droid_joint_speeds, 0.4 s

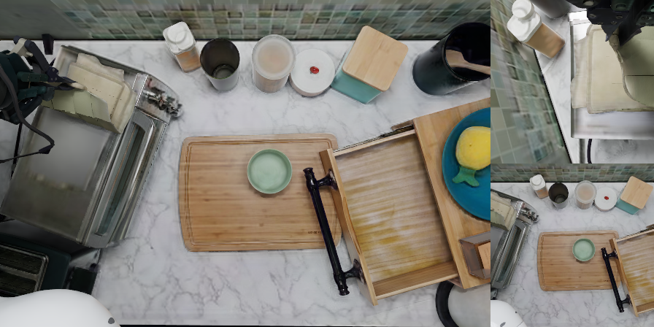R joints 23 34 17 -61 -26 101 -27, 671 358 333, 26 -13 -96, -89 36 -29, 8. Camera 506 33 946, 4 2 -100, 0 -100 -2

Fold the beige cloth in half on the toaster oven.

[-0.04, 0.17, -0.03, 0.12, -0.02, 0.07, -0.06, 1.00]
